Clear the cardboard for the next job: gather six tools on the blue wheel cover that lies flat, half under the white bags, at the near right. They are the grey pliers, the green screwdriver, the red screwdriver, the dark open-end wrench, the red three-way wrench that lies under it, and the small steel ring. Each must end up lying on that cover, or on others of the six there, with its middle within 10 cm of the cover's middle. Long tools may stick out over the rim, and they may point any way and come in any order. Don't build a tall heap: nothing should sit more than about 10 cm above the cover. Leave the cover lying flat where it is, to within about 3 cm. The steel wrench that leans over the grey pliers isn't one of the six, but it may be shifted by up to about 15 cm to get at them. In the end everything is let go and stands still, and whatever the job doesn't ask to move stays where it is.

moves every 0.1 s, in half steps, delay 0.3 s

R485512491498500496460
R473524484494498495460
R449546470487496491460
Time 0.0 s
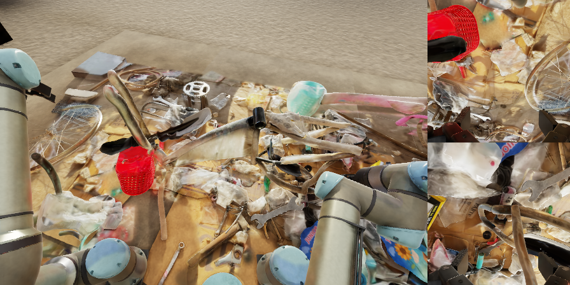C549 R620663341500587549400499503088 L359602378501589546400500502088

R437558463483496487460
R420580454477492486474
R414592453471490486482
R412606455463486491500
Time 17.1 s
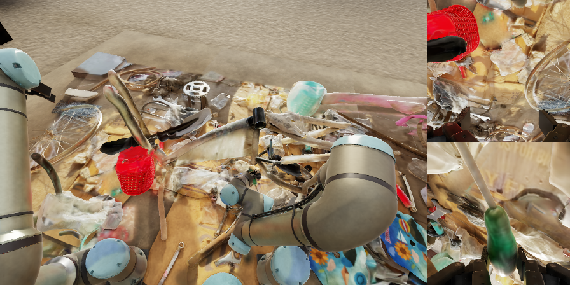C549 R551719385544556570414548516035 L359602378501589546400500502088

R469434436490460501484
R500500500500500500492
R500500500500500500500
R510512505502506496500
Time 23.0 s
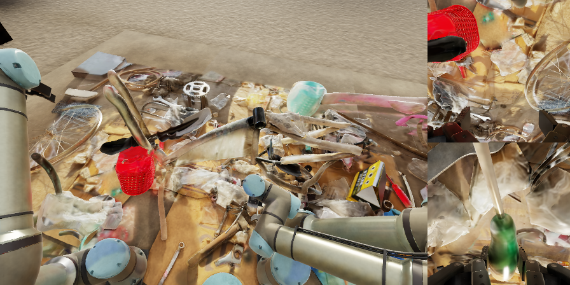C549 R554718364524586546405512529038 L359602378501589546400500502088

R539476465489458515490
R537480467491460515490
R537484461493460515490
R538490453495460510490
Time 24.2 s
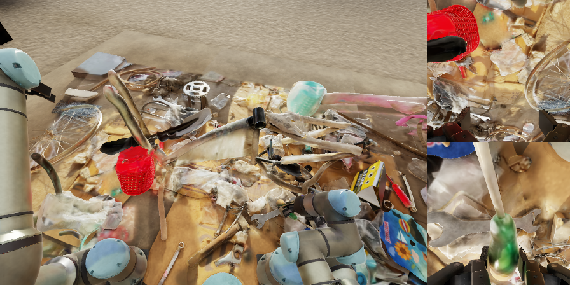C549 R576707331473590533414493449038 L359602378501589546400500502088

R520512448507470511490
R522514452505472512490
R526516454505472514490
R528520453505472516490
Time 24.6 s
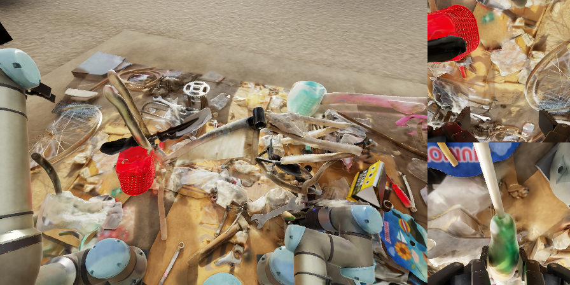C549 R580709319462587530427492432038 L359602378501589546400500502088

R532522451506472520490
R536524449506472522490
R543530442508472525490
R549534436510470529490
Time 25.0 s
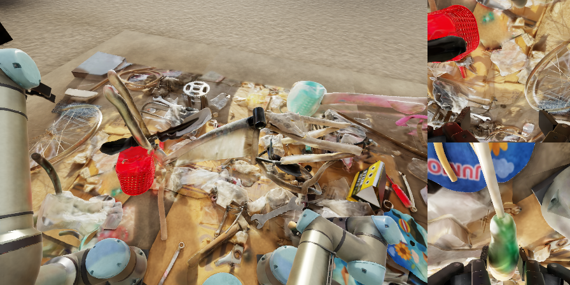C549 R585712311449583525442489419038 L359602378501589546400500502088

R551546432512472529490
R550554430514474529490
R534560447510484519490
R519560466507490513490
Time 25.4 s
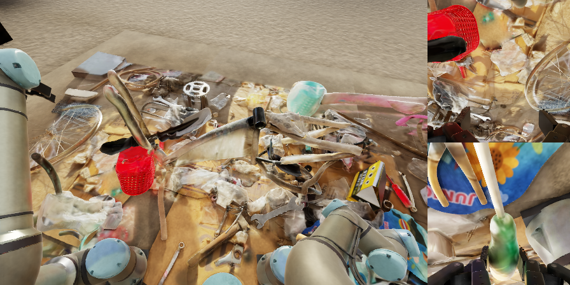C549 R592716301435573519457486411038 L359602378501589546400500502088

R505546490
R502534496
R500514500
R498506500
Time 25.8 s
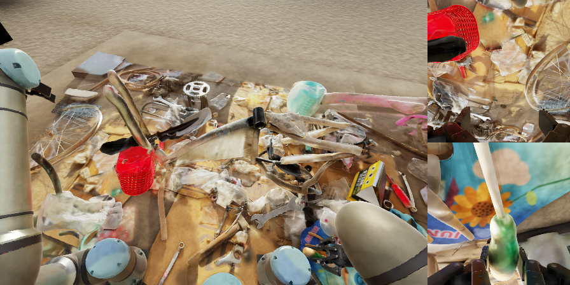C549 R599727292424563515471487405038 L359602378501589546400500502088

hold
hold
R498500500500500500514
R498500500500500500511
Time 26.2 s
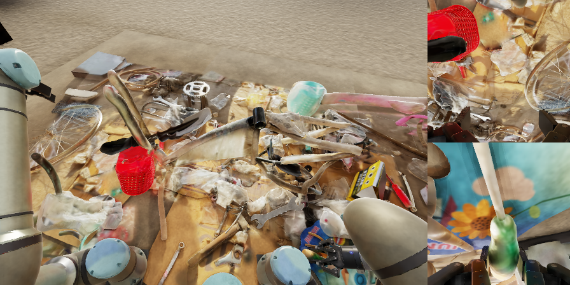C549 R600731291423562515471488405038 L359602378501589546400500502088

R508484497500500500511
R520468496500500500505
R532450493
R536446493
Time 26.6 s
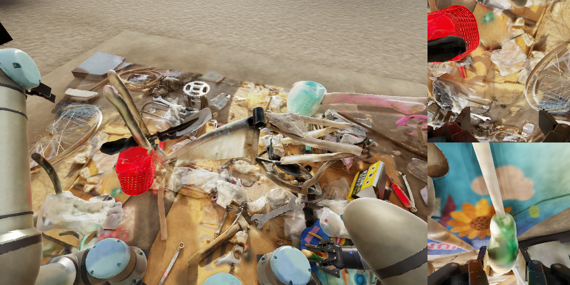C549 R599731291423562515472488405046 L359602378501589546400500502088

R526462494
R512484497
hold
hold
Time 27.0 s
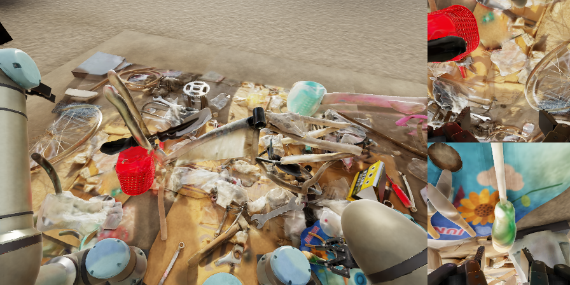C549 R604722290423562515472488405049 L359602378501589546400500502088

hold
R520496502498500504500
R541492505497500506500
R579488511495500514508
R601484514496500518508
R628480519494500525508
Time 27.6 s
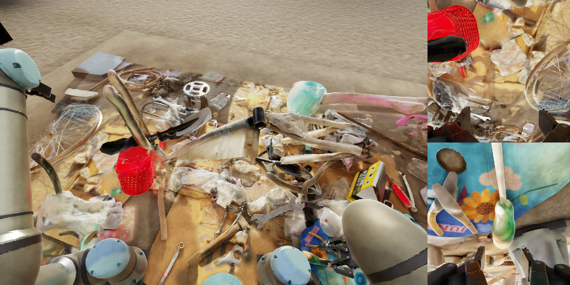C549 R607721290422561515472487405049 L359602378501589546400500502088

R636478519492498527500
R642478522492500527489
R638480523492500525489
R635480527492502521490
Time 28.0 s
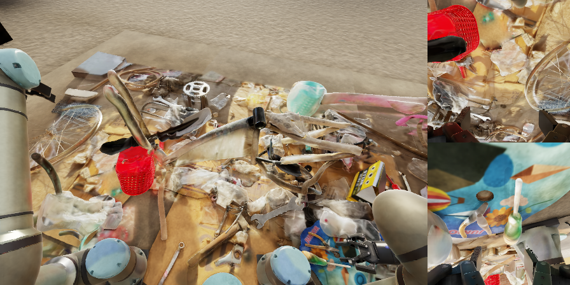C549 R623718292416553513473482405057 L359602378501589546400500502088

R633482529492502519500
R625488532491506513500
R619494534491508511500
R616504545488512503500
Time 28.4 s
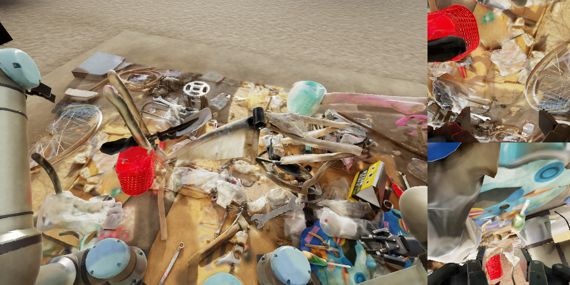C549 R653713298409539511477472407046 L359602378501589546400500502088

R621510554486514499500
R614514563483518491500
R610514569483520487500
R603514578480524480500
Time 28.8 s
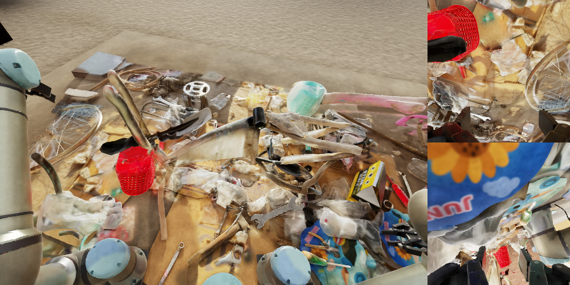C549 R675712305407535513473465410046 L359602378501589546400500502088

R603514582480526476500
R604514590475530468500
R608516593475532464500
R611514599473534460500
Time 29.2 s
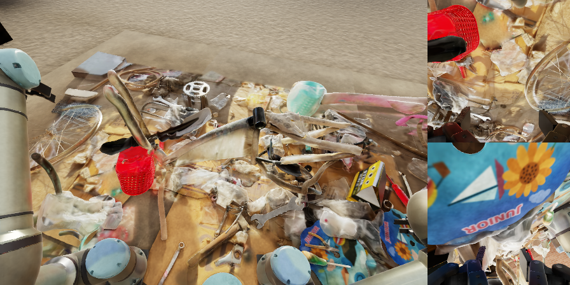C549 R696714318414547521458459419046 L359602378501589546400500502088

R613508601472534458500
R602506598472534456500
R594506593474534456500
R570504574481530459500
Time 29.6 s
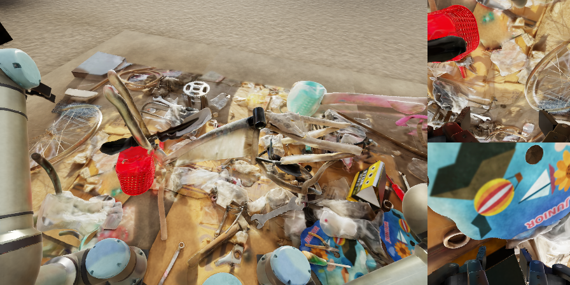C549 R716717335433569527433459438046 L359602378501589546400500502088

R555506562485526465500
R534506541490518473500
R525506532492516479500
R511504515495508488500
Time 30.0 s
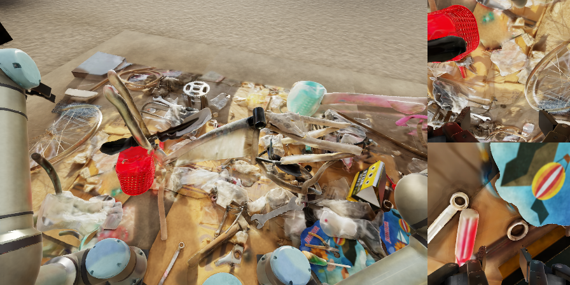C549 R732718350460588527413472459046 L359602378501589546400500502088

R504500506498504496500
hold
hold
hold
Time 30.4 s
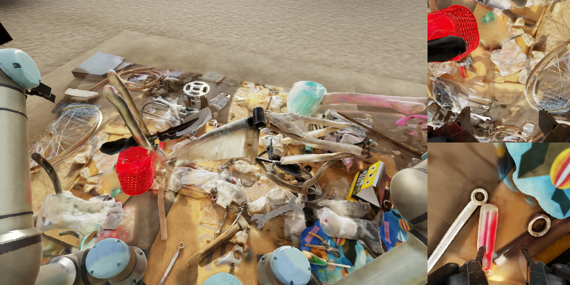C549 R736719355473593525407482468046 L359602378501589546400500502088

hold
R505512514497504490500
R510522525494510480500
R511536537492516473500
R513542539492516473500
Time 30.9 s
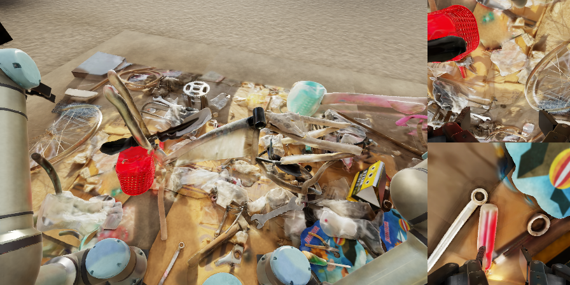C549 R736719356473593525407482468046 L359602378501589546400500502088

R506548530492510481500
R502544520495506490500
R499534508
R499532506
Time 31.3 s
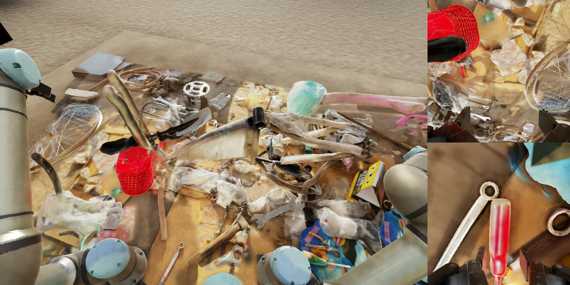C549 R738725361488597523403493476046 L359602378501589546400500502088

R498518502
R498510502
hold
hold
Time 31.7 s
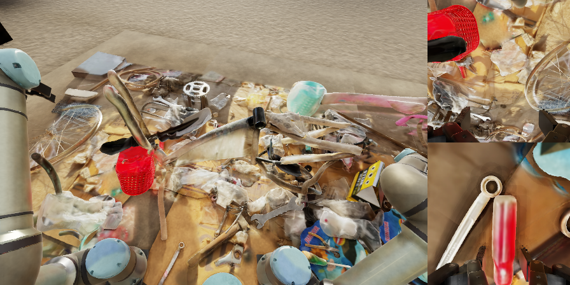C549 R739732363493597521402497479046 L359602378501589546400500502088

hold
R498500500500500500460
R498500500500500500460
R498500500500500500460
R500498502500500500472
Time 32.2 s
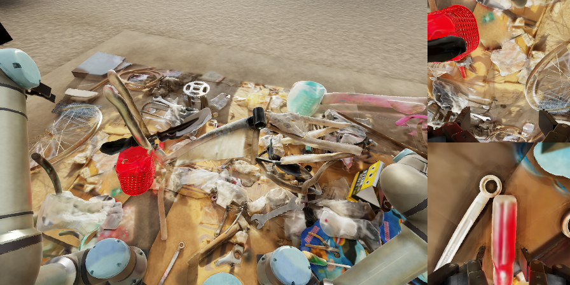C549 R738733363492598521402497479045 L359602378501589546400500502088

R488492505500498500472
R479486508500498500472
R470470506502494506490
R472458502505490512490
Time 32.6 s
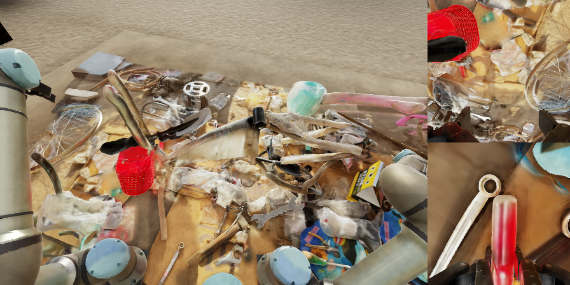C549 R738733364492598521402497478029 L359602378501589546400500502088

R483454485508484519490
R498456470510480523490
R509466463510482521490
R507480465509484517490
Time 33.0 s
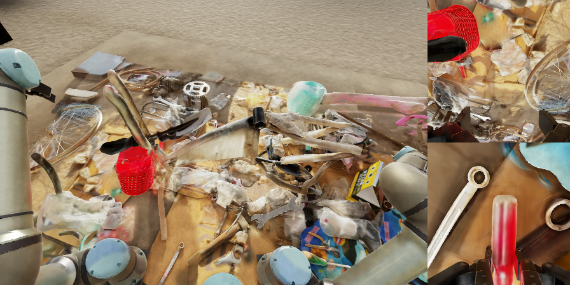C549 R734729365488597521403494475029 L359602378501589546400500502088

R502490480505492508490
R501498492
hold
hold
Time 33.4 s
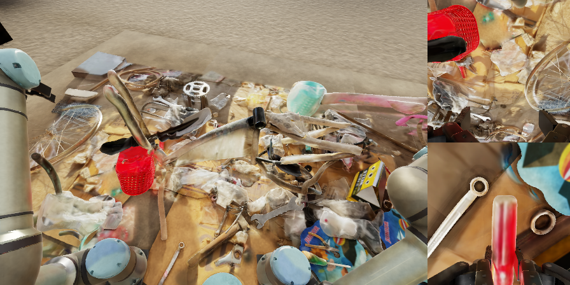C549 R734722359473593525408483464029 L359602378501589546400500502088

hold
R504492478507492507490
R508486455511486513490
R508478423520476520490
R502478407522470522490
